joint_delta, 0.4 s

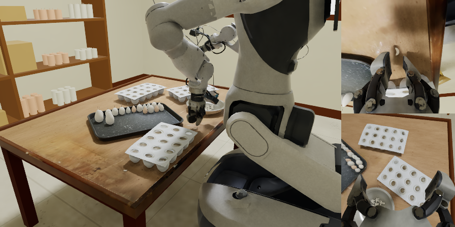R joints -99 -78 94 -128 -76 -4 64, 462 -238 250, 83 13 -54, 16 -99 0, 126. L joints 26 -64 28 -103 47 -16 -56, 241 104 30, 1 0 -100, -94 34 -1, 23. Camera -212 1019 509, 50 -77 -39, -84 -54 0

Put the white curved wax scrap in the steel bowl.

L514489505524510502512499
